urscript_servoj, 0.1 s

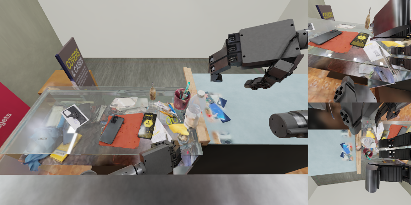R joints -39 82 -98 125 77 -97 151, 385 -253 361, 20 -16 -97, -63 -78 0, 61, tips -59 -57 143, -75 -126 141, -52 -147 140, -6 -90 64. L joints -65 -96 -51 116 -30 -39 -82, 249 -8 41, 38 36 -85, 72 -70 3, 121, tips -61 50 146, -91 186 128, -69 211 123, -11 105 32. Torso joints 274. Base. Head 0 50. Camera 58 -1 632, 64 0 -77, 0 -100 0
servoj([-0.6766, 1.4325, -1.7164, 2.1792, 1.3485, -1.6895, 2.6268]) # right
rq_move(129) # right
set_thumb([-0.059, -0.057, 0.143]) # right
set_index([-0.075, -0.126, 0.141]) # right
set_middle([-0.052, -0.147, 0.140]) # right
set_ring([-0.006, -0.090, 0.064]) # right
servoj([-1.1263, -1.6681, -0.8920, 2.0162, -0.5309, -0.6758, -1.4234]) # left
rq_move(16) # left
set_thumb([-0.061, 0.050, 0.146]) # left
set_index([-0.091, 0.186, 0.128]) # left
set_middle([-0.069, 0.211, 0.123]) # left
set_ring([-0.011, 0.105, 0.032]) # left
set_torso([0.274])
set_base([0.000, 0.000, 0.0000])
set_head([0.0007, 0.8702])

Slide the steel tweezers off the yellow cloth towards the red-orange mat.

rq_move(126) # right
set_thumb([-0.059, -0.057, 0.142]) # right
servoj([-1.1862, -1.6514, -0.9209, 2.0179, -0.5858, -0.7202, -1.4272]) # left
rq_move(13) # left
set_index([-0.090, 0.185, 0.128]) # left
set_base([0.000, 0.000, -0.0003])
